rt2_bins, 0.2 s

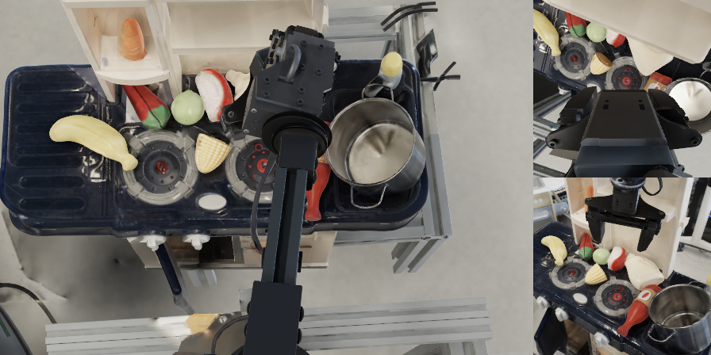R 245 -21 143, 13 15 -98, 31 -95 -10, 52. Camera -32 7 842, 30 -3 -95, -9 -100 0

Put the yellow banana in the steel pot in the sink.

0 128 146 125 126 120 145 0
